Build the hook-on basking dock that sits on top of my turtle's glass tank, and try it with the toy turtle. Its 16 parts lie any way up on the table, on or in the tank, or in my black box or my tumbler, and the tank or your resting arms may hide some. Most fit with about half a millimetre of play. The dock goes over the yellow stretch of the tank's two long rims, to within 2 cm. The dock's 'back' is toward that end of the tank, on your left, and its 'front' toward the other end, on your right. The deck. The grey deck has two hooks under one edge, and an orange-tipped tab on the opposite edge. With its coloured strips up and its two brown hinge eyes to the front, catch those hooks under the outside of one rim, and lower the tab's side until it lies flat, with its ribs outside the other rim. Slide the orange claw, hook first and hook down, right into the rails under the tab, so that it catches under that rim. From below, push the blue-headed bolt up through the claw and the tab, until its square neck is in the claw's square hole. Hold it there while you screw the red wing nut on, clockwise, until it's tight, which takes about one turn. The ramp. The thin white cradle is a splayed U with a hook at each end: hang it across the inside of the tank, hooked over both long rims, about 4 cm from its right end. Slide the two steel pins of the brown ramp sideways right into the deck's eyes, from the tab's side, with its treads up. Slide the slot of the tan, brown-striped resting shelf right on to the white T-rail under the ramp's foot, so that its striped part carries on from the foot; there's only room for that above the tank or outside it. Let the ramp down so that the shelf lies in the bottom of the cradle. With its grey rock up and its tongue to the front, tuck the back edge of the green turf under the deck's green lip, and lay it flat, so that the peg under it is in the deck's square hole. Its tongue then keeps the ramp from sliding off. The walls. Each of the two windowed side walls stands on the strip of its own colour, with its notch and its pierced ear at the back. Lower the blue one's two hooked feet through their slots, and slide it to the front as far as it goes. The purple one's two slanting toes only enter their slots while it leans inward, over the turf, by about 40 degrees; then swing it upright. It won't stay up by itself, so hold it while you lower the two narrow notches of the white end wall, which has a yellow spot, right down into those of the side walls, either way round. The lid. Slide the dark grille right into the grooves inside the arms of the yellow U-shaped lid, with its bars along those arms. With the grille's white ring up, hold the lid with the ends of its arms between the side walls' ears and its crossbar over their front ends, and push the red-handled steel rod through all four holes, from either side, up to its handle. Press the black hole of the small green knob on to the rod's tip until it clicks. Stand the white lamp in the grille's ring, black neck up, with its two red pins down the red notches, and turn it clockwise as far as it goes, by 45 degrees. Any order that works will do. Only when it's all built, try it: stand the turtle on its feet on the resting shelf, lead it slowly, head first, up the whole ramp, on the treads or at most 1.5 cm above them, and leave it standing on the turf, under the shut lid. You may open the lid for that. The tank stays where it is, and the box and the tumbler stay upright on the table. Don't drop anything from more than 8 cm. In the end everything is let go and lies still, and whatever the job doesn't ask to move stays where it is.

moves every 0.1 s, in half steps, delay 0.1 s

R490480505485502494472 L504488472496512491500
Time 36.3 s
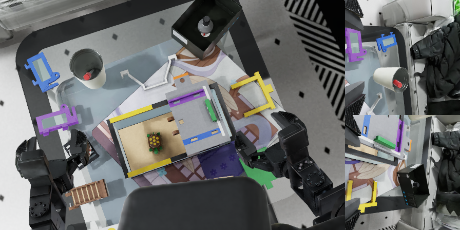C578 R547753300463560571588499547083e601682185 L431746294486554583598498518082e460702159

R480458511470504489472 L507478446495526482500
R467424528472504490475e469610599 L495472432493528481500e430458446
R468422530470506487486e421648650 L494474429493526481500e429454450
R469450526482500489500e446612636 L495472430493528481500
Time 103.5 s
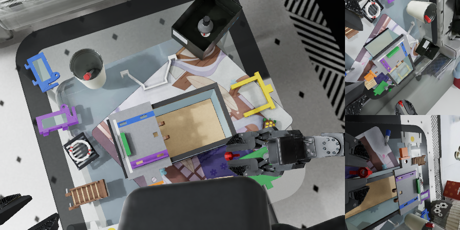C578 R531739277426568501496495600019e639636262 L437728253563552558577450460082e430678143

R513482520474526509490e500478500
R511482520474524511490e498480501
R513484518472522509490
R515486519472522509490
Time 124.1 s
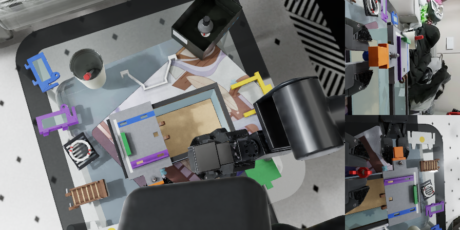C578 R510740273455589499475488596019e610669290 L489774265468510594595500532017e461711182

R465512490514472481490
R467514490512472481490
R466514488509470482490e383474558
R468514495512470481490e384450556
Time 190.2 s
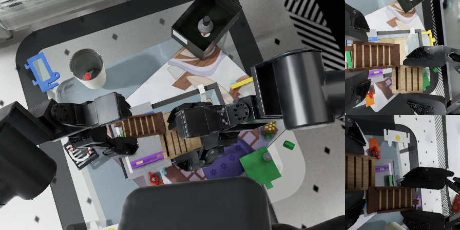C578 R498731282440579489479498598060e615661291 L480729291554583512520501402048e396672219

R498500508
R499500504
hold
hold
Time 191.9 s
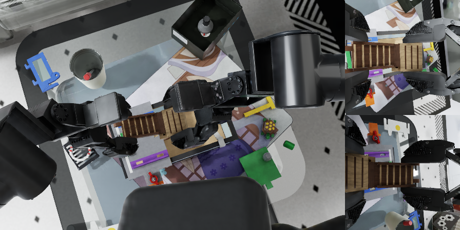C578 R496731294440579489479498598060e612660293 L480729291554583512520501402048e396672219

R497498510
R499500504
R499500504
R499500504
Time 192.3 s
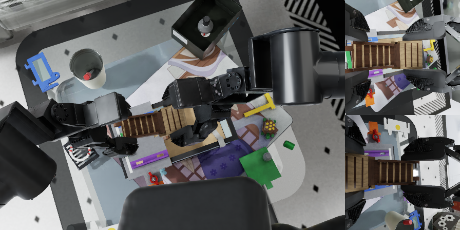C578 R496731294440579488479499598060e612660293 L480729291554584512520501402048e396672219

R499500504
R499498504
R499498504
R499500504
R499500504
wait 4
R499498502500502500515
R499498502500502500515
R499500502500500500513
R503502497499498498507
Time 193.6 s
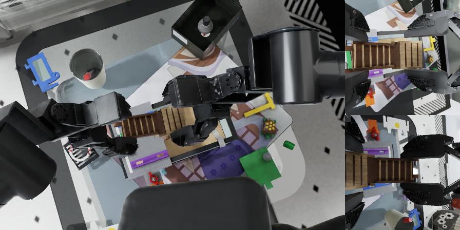C578 R495731295439579490480498598072e612660294 L480729290554583511520500402048e396672219

R502502494
R502500492
R502502492
R502502492
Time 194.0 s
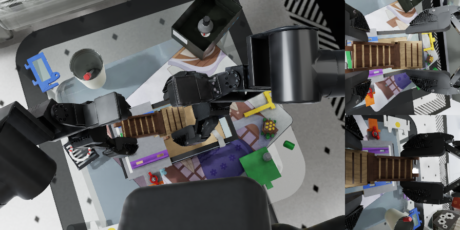C578 R495731296440579490480498598074e611660294 L480729290554583511520500402048e396672219

R504502493
R504502493
R502502492
R502502492
R502502492
R502502492
R504502493
R504502493
R502500494
R502500494
R501500496
R501500496
R501500496
R501500496
R501500496
R501500496
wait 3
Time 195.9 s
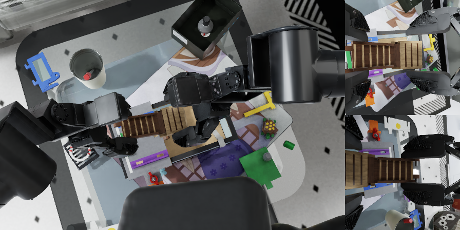C578 R496731295440579489479498598074e613659293 L480729290554583511520501402048e396672219

hold
R518476501
R537452502499500502500
R542440514
R540440512
R521462508
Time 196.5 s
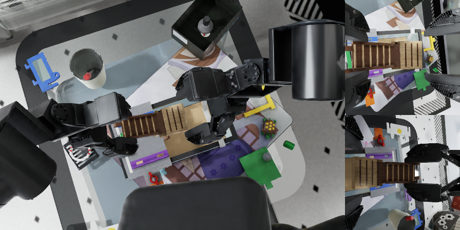C578 R504721295440579488479500598074e620653289 L480729290554583511520501402048e396672219

R521492500496512507500
R535510487486524511500
R548518485481528509500
R545516482480526511500
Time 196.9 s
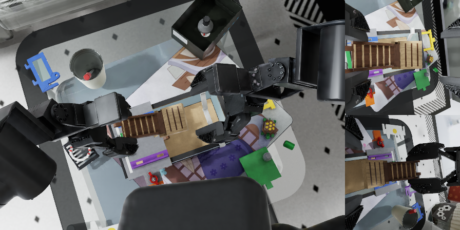C578 R511720294434574491493506600074e628647280 L480729290554583511520501402048e396672219

R546518484482528511500
R547520482480528511500
R545520480478526510500
R547520482480526511500
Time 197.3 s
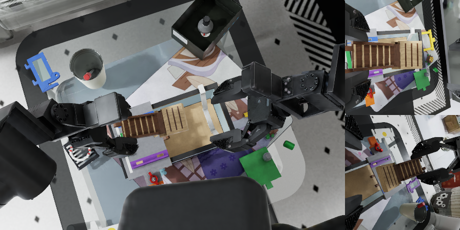C578 R519722291426567495511520597074e636639268 L480729290554583511520501402048e396672219

R550520485480526511500
R550522485478526512500
R532516491486516506500
R529516492488512505500
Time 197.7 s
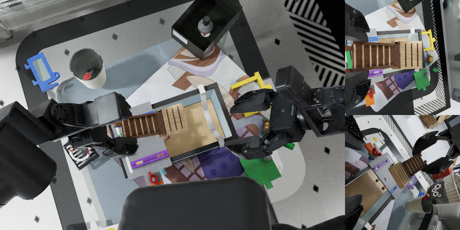C578 R528726288420560499524533591074e639633260 L480729290554583511520501402048e396672219

R527510493487514509500
R535518494486516506500
R520512495491508504500
R518510497493508502500
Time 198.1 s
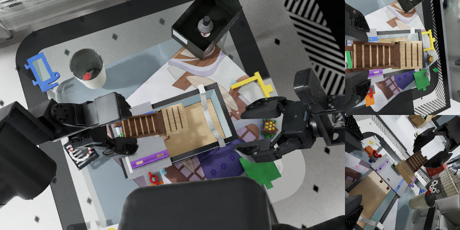C578 R532727287417556501529542586074e640631258 L480729290554583511520501402048e396672219

R516506496493508502500
R518510495493508502500e498488501
R516508496494508505500e499490504
R518510495493508504500
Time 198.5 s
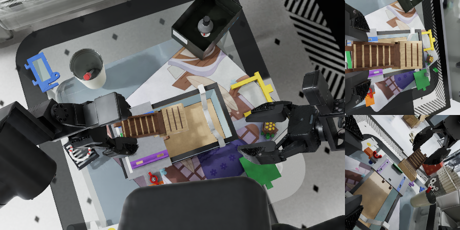C578 R534727286415553503532546583074e640630257 L480729290554583511520501402048e396672219

R520510497493508502500
R515508498496506501500
R508504500
R504502501
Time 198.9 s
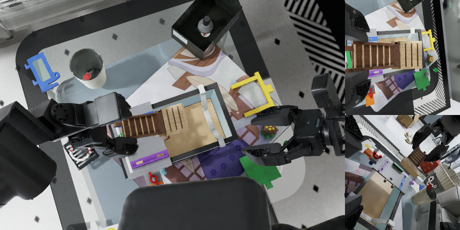C578 R536728285414552504534550580074e640629257 L480729290554583511520501402048e397673220

R504502501
R504502501
R502502501
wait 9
L520522502500498500490
L543542504500494500490
L557554498496494499490
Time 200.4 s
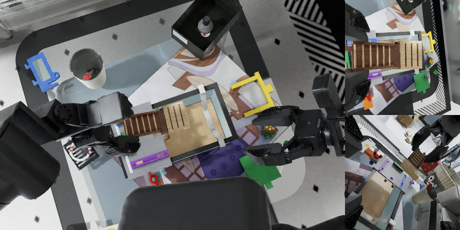C578 R537728285415552504534550580074e640629257 L483732292553584514523502403048e399675221

L538538497
L537538501499496498490
L544546507501492498490
L557554498497494497490
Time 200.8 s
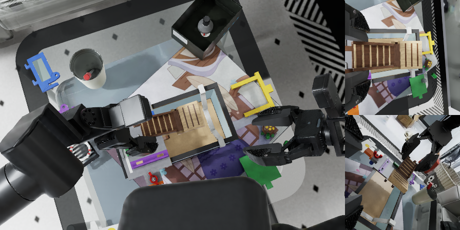C578 R537728285415552504534550580074e640629257 L492741293554583516527501404048e404682224

L538538497
L534538497498496499490
L534540504500494500490
L539540495498496499490
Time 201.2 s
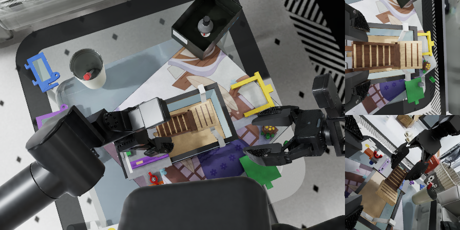C578 R537728285415552504534550580074e640629257 L500749294554582517530501405048e411688225

L530534498
L523526498498496499490
L515524498
L507522498
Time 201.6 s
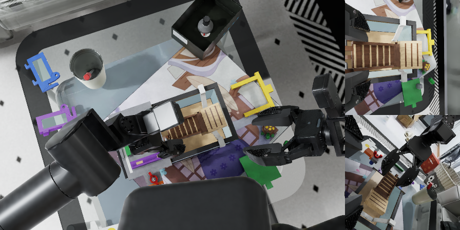C578 R537728285415552504534550580074e640629257 L505755294553583518533500405048e415692226

L502520499
L502516499
L502516499
L504516499
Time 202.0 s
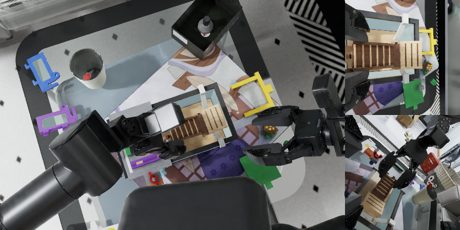C578 R537728285415552504534550580074e640629257 L505758294553583519533500406048e416693225

L505516497
L505510497
L502504499
hold
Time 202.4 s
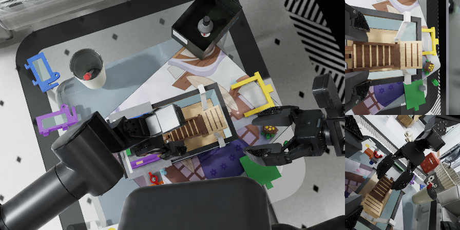C578 R537728285415552504534550580074e640629257 L505760294553583518533500406048e416694225

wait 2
L501508498
L501514498
L501518498
L500520500
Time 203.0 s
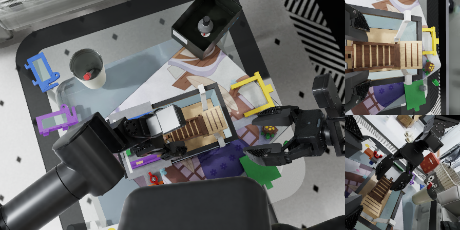C578 R537728285415552504534550580074e640629257 L505762294553583518533500405048e417694225

L501518498
L501518498
L501512498
L499506502
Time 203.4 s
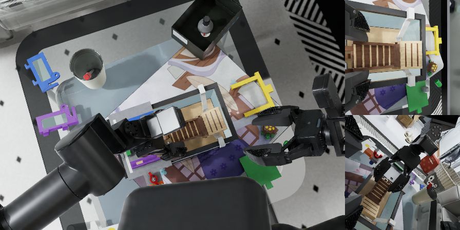C578 R537728285415552504534550580074e640629257 L505765294553583518533500405048e417695224

L498500506
L498500508
L497498510
L497498510
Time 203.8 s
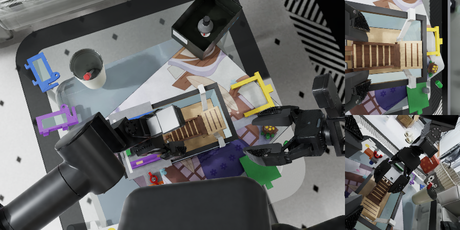C578 R537728285415552504534550580074e640629257 L505766295553583518533500405048e418695225

L497498510
L498498508
L499498504
hold
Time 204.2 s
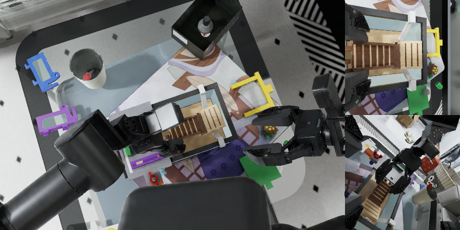C578 R537728285415552504534550580074e640629257 L505766296553583518533500405048e418694226

hold
L498500506
L497498510
L497498512
L497498512
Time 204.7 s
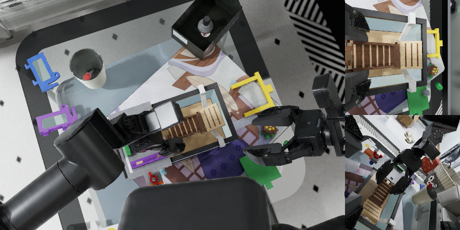C578 R537728285415552504534550580074e640629257 L504766297553583518532500405048e418694227

L496502507497500512490
L495506503493500523490
L500506500492500527490
L498506499492500529490
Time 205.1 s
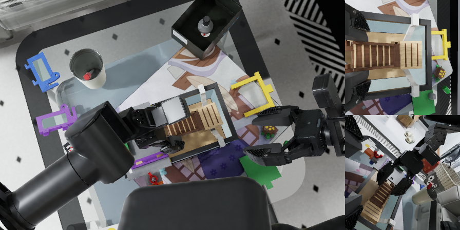C578 R537728285415552504534550580074e640629257 L503767298542590515533500406048e423693234

L500506500491502524490
L500506500494502521490
L496504501494500519490
L498504499495500517490
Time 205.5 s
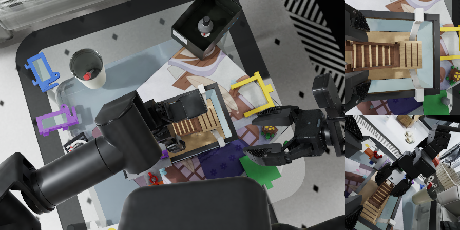C578 R537728285415552504534550580074e640629257 L503768297527596509533500406048e431692243

L496504501495500517490
L498504499495500517490
L498502501497500510490
hold
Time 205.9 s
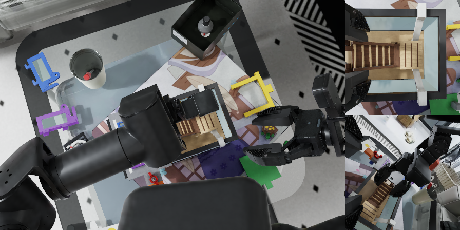C578 R537728285415552504534550580074e640629257 L503769297517598506533500405048e436690248

L496502501
hold
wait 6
L498500499499500502515
L498500499499500502515
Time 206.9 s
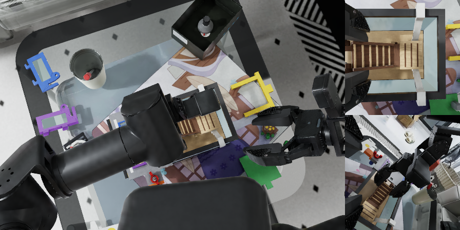C578 R537728285415552504534550580074e640629257 L503769297517598506533500405048e437690249

L498500499500500500513
L502500499500500500506
L502500499
L505498497
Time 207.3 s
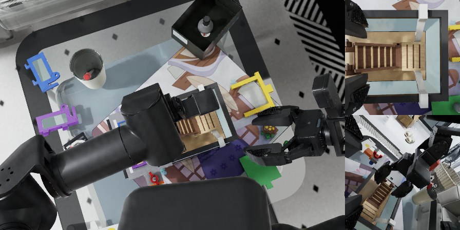C578 R537728285415552504534550580074e640629257 L502769298516599506533500406061e437690249

L505498497
L505498497
L507498498
L507498498
L507498498
L505500497
L505500497
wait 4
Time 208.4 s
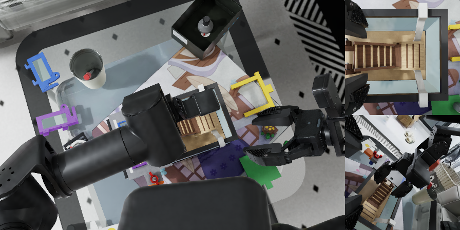C578 R537728285415552504534550580074e640629257 L502769297516599506533500406061e437690249

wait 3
R515528498502496492468 L500492500
R530554496507494483468 L500484500
R538566497508496479473 L499478502499500498500
R526544495504498487488 L499484504
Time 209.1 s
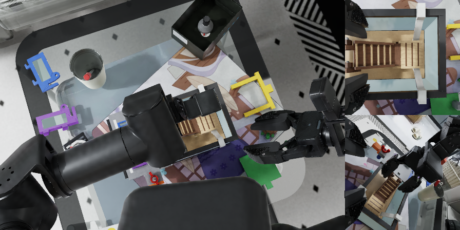C578 R541737285420559504536543583045e640631258 L503767297517598506532500405061e436689250

R527544493504496487500 L493476502
R533556495508494481500 L490464497
R538566492506494479500 L489456501
R524542495504496487500 L488466507
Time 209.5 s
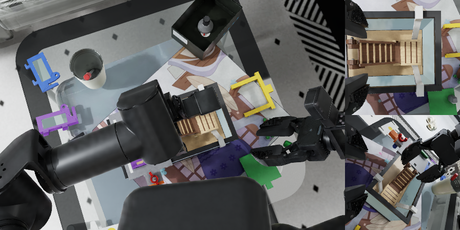C578 R548748284427568505538534586043e639633260 L502761296518598505532499405061e433686251

R526542495504498487500 L474474497504492495500
R533556495507496483500 L459482477505484489500
R538566490506494479500 L453480469503480484500
R527544493504496487500 L471486479501486488500
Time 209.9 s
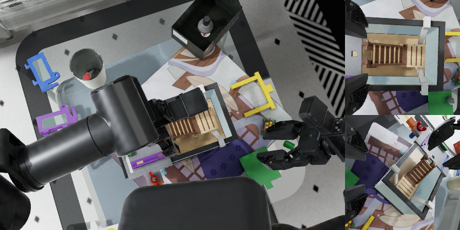C578 R554758283436576506538526589043e639637261 L496756293523597510540500408061e424683248

R524542495504496487500 L468486480503486490500
R535556496508496481500 L464482473504484487500e443502438
R538564492508494479500 L453480469504480485500e433496424
R528544491504496487500 L466486480503486488500
